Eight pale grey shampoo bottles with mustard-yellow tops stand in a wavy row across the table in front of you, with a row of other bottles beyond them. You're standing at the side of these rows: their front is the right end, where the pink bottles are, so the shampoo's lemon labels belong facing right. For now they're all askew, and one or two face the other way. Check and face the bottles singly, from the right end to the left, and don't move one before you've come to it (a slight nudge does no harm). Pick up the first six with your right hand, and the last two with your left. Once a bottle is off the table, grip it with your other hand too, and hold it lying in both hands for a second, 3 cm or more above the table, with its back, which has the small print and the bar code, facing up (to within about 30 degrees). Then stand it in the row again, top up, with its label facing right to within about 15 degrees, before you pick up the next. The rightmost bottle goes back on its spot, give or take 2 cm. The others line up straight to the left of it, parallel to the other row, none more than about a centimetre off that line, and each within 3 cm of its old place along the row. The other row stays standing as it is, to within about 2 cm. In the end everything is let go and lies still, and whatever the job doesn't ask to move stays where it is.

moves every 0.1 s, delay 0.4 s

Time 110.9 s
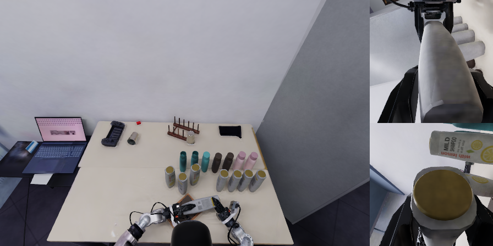C546 R535720332439473574491596527036e554731258 L516720323596503527490596527039e440715277

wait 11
L500500500500500500538
L500500500500500500538
L500501501500500500529
R497495497502498502490 L500503501499500501509
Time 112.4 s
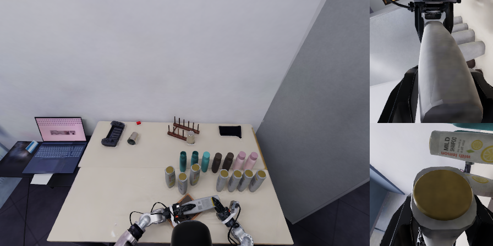C546 R535720332438473574491596527036e554731258 L516720323596503527490596527039e440715277

R496495497502498502490 L499503501
R497495498 L499503500
R498496499 L499502500
R499497499 L485502496
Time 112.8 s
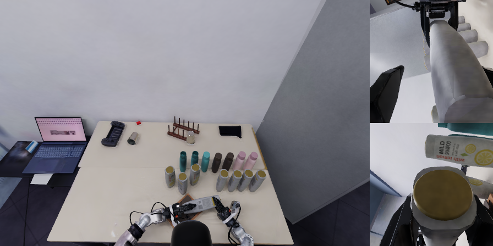C546 R536721333439476576493596525036e554731258 L516719323596501527492596527076e440715277

R499498500 L471501492
L472498492
R501491501502500496490 L473495492
R502483502505499492490 L468496491
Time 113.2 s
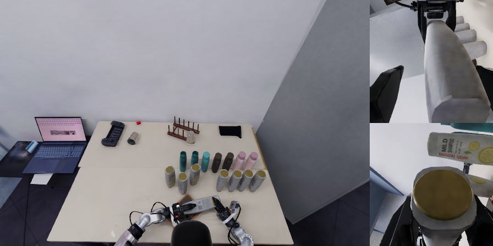C546 R536720332439474575491596526036e554731258 L514721323596503527490596526076e439714276

R504477502507498489490 L461498489
R504484502505499492490 L472499493
R504485507505501488490e505499514 L479501493502499499500
R505483512506503483490e508497519 L481505492501497499500
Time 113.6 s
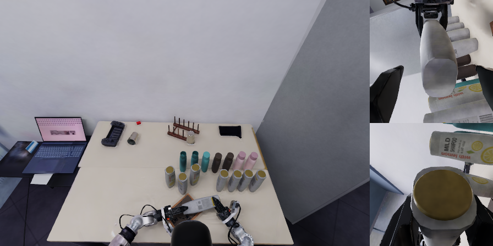C546 R536717333437474573494595529036e555731259 L503721319596502527491596525076e434709271

R506482518507505479490 L486505495501497501500
R506487520505507478490 L494501499
R505489523504508478490
R505491525503510477490
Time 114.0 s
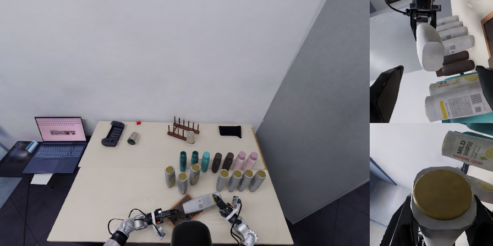C546 R536710335432477570508592538036e559730264 L494722315596501528491597525076e431705267

R504491525502510477490
R503491525501511477490
R503492525501511478490
R503492524500512478490
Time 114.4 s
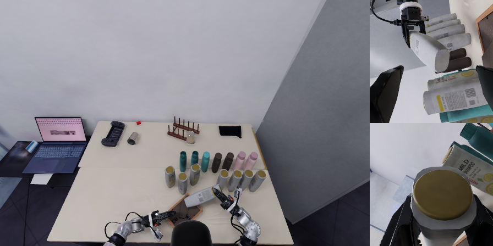C546 R536706340431489571531585543036e562728271 L492722315596501529491596526076e430704265

R504493524499513478490
R504493522499514479490
R503493520499514480490
R504494519498515480490
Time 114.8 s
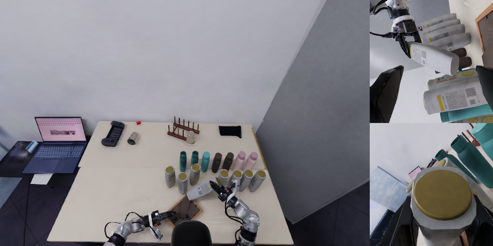C546 R534702348437508577559569541036e565723281 L492722315596501529490596526076e430703265

R505497518497516480490
R506499517497516481490e489487522
R508504517497517481490e487489519
R510507517497517480490
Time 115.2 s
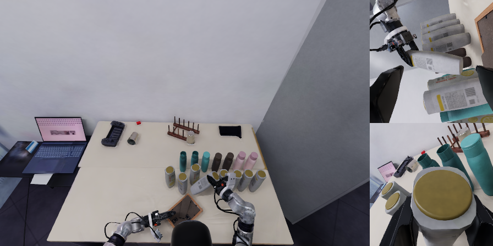C546 R533701354451524584580550532036e565719289 L492722315596502529490596526076e430703264

R513512516496518479490
R513511514497516481490
R512509512498513485490
R514506510499511488490
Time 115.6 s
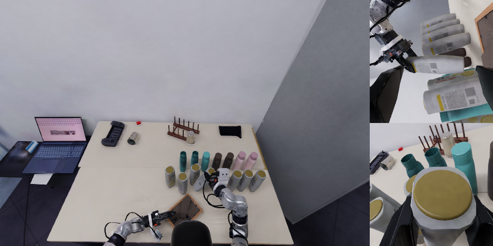C546 R532702358470536588593530520036e561715296 L492722315596502529490596526076e430703264

R513504509500510491490
R513503509500510491490
R512502509501510492490
R513501508501510492490
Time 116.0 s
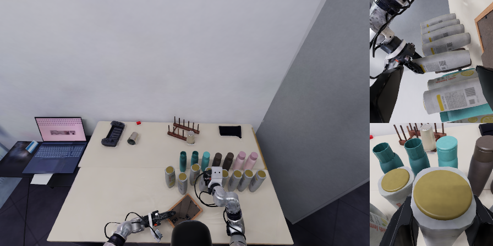C546 R532706361485543589599513510036e559714298 L492722315596502529490596526076e430703264

R513499507501509493490
R513496507502508495490
R512494506502507497490
R512493505503506499490
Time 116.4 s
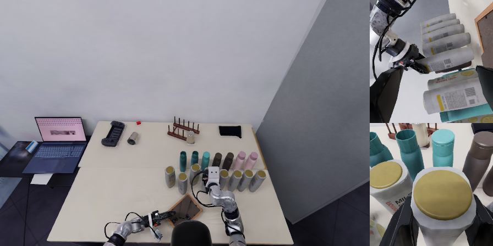C546 R532710362493546589600504506036e558713299 L492722315596502529490596526076e430703264

R511493505503506499490
R511493505503506499490
R509494504502505499490
R506496502501503500490
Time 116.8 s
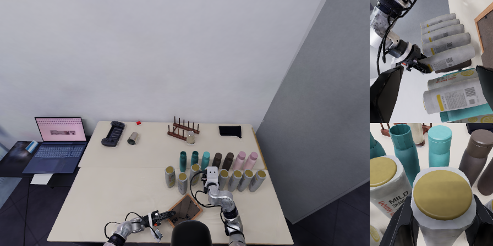C546 R533711362496547588600501504036e557713299 L492722315596502529490596526076e430703264

R504498501
R502499501
hold
hold
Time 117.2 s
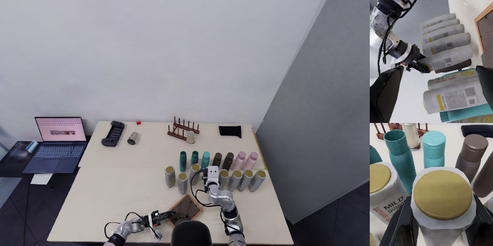C546 R535709364500545589600500500036e557713300 L492722315596502529490596526076e430703264

hold
hold
R500507499502500500490
R500514499504500500490
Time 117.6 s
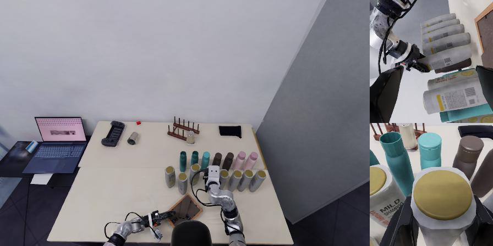C546 R535709364501545589600500499036e557713299 L492722315596502529490596526076e430703264

R499514498504500500490
R497508499503500500490
R497504500
R498506500
R498504499501499500517
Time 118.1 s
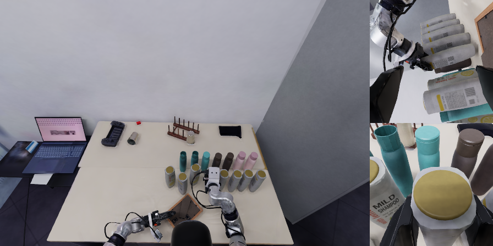C546 R536713364502544590600500498036e558715297 L492722315596502529490596526076e430703264

R499503499501499500517
R499502498500499500512
R498505498
R499506498
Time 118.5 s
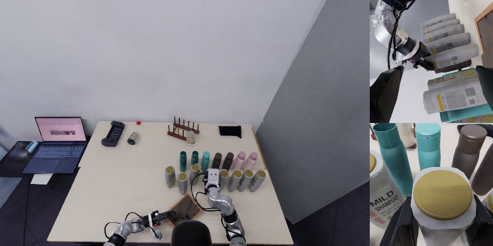C546 R536714364502541591600501498039e559716296 L492722315596502529490596526076e430703264

R498506498
R499506498
R499500490
R498494483
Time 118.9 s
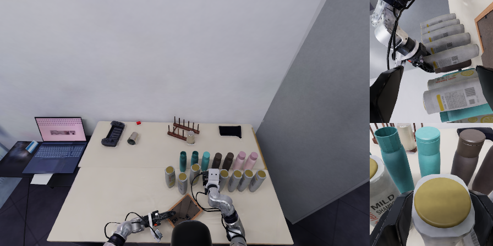C546 R536713364501539592600501498051e559717295 L492722315596502529490596526076e430703264

R498484473
R499479466
R499473478503498497500
R499469493506496495500
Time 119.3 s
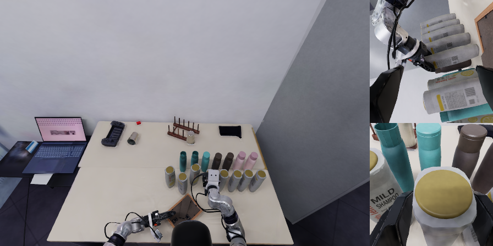C546 R535714361501541591600500499051e558717295 L492722315596502529490596526076e430703264

R492477505505495495510
R484489509502494496510
R475499511498495498505
R474502513497497498500
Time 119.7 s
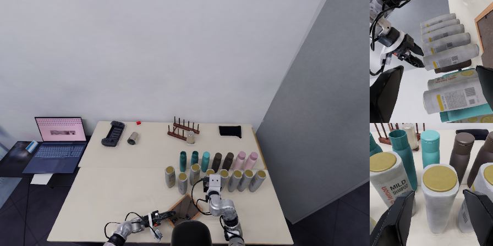C546 R535704354501537593600498500051e557716296 L492722315596502529490596526076e430703264

R482504509497498498500
R486506508496500499500e495493506
R486506508495500500500e494492507
R484505509495500501500
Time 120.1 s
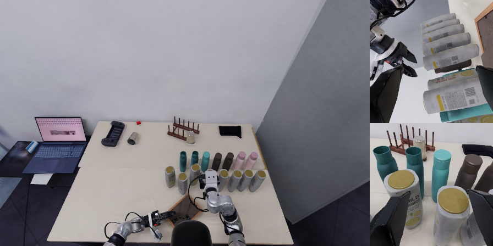C546 R527700357495535593600495507060e556712301 L492722315596502529490596526076e430703264

R488506507496500501500
R491506506495501501500
R494505506495502502500
R494505505494502502500
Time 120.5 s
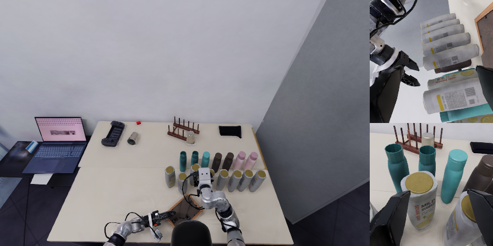C546 R522702360494540592599494509060e552710303 L492722315596502529490596526076e430703264

R495506505494502502500
R495506505494501502500
R495505505494501503500
R497503503496501502500
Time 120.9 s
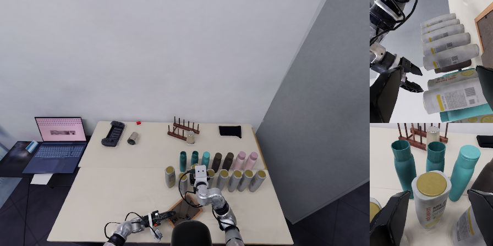C546 R519703361494544589600497508060e549708305 L492722315596502529490596526076e430703264

R498501502
hold
hold
hold
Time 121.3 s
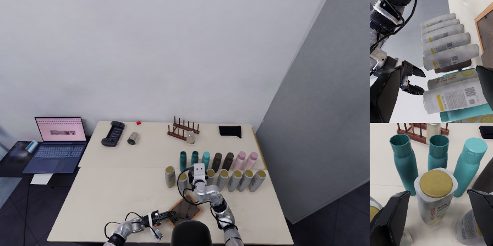C546 R517705363494550586600499507060e548707305 L492722315596502529490596526076e430703264

hold
hold
hold
hold
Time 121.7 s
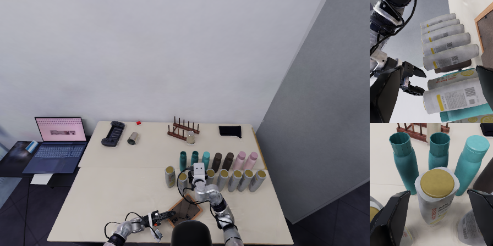C546 R517705363495550586600499507060e547707306 L492722315596502529490596526076e430703264

R499508505493500500500
R499515511487500500500
R499521514482500499500
R501523514481500499500
R502520512484500499500
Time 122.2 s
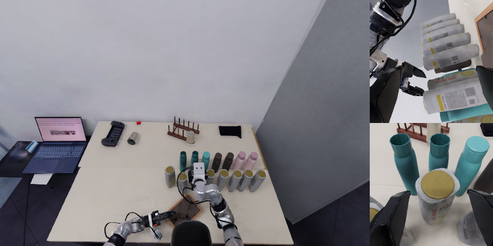C546 R517706363495552585600499507060e547705306 L492722315596502529490596526076e430703264

R502518509488500499500
R503512506493500499500
R503508505497500498500
R502503503500500499460
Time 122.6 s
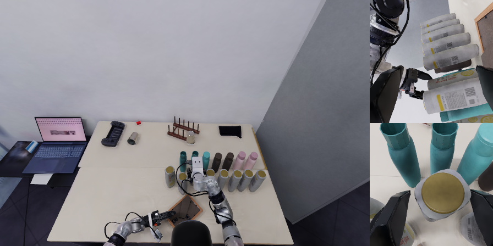C546 R516712368495568573600500507060e545699309 L492722315596502529490596526076e430703264

R502500502501500499460
R501499501501500499469
R501499501501500499472
R501499501501500499472
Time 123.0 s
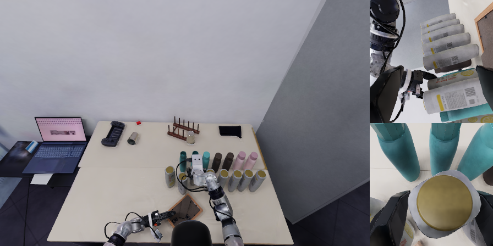C546 R516715370495573568600501507046e544696310 L492722315596502529490596526076e430703264

R501499501501500499472
R501486501 L500500500485500495500
R501474500 L500500500471500491500
R499471493507496501490 L500499500460500488500
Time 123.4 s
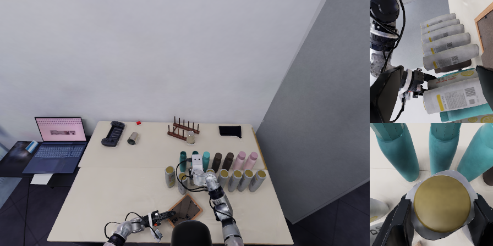C546 R516715370495573568600501507043e544696310 L492722315596502529490596526076e430703265

R495477485513490504490 L500499499457500487500
R494480477519485504490 L500498498457500486500
R492478473521483504490 L500498498457500485500
R495478470520482503490 L500498499457500486500
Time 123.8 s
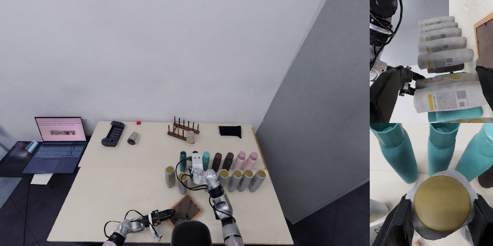C546 R517710369495572570600499508043e545696310 L492722316595503530497600500076e430703266

R497479468519482502490 L500498500457499486500
R503481469517481504490 L500499500471499490500
R505483470515479506490e540509481 L500499500486499494500
R514485474512480510490e545509474 L501499499496500498500
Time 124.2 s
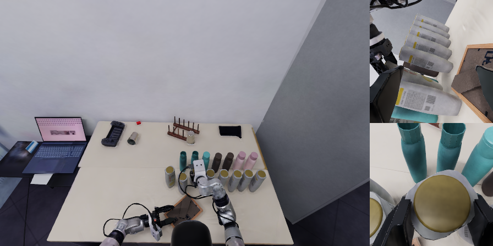C546 R516707361479556580597499526043e551704306 L492722315596503529512587452076e430701269

R518486476510482514490
R519487478504486521490
R527487482500491522490
R525489485495496522490e526503469
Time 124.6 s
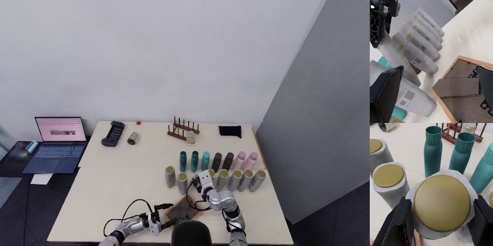C546 R520704350458542581588498547043e562711299 L492722315595502530519571432076e430699270

R519492486492497522490e522500473
R508494488489498523490
R500496490488497525490
R498500494488499524490
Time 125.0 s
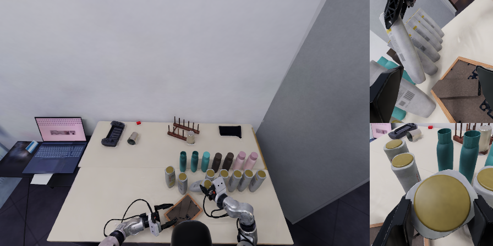C546 R528704343440533573579518558043e572715288 L492722315596502529520571432076e430699270

R496504495488500524490
R495506496489499525490
R495507497490498525490
R498508497491497524490
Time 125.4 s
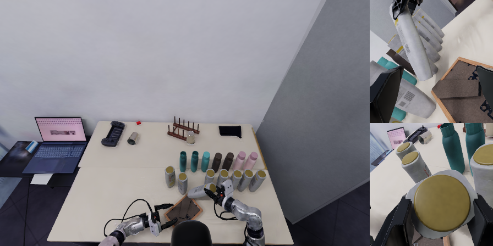C546 R529705339431528566571545555043e575717280 L492722315596502529520571432076e430699270

R502509497491497523490e494509484
R507509495491495523490e499505486
R510508494491494523490
R513508494491493524490
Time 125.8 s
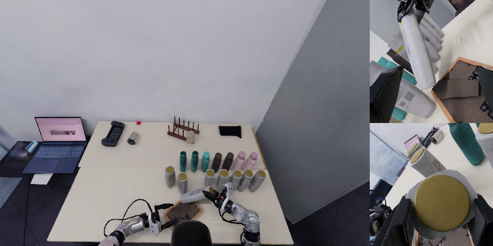C546 R527710337423518561554569547043e571722276 L492722315596502529520571432076e430699270

R516508493491492524490
R512504495494495517490
R512502494495495514490
R512500494496495515490
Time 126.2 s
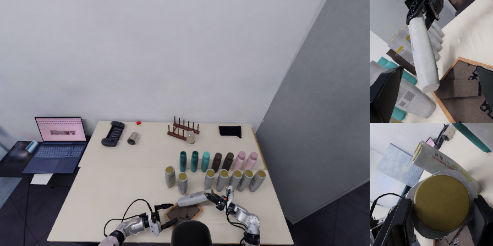C546 R529715335417506555533586540043e571724272 L492722315596502529520571432076e430699270

R513502494495495515490
R509500495497497512490
R507498495498497511490
R507497495498497511490
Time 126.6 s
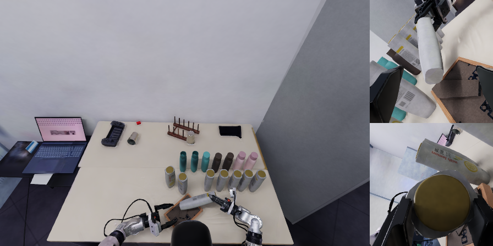C546 R533718334413496550515593534043e572723272 L492722315596502529520571432076e430699270

R508498495497496511490e510493498
R508498495498496511490e510492499
R508497495498497512490
R505496496499498511490
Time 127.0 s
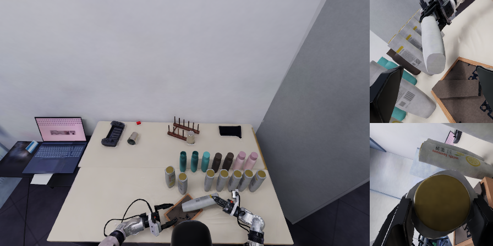C546 R536720333412490547505596529043e574722272 L492722315596502529520571432076e430699270

R504495498500500507490
R503493499501500505490
R503492499502501504490
R503492499501500504490
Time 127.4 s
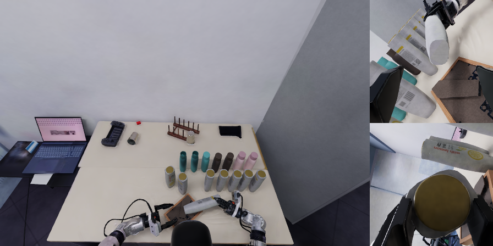C546 R538721331412484544495597525043e576720272 L492722315596502529520571432076e430699270

R503492499502500504490
R503493499502500504490
R502496499
R501499500
hold
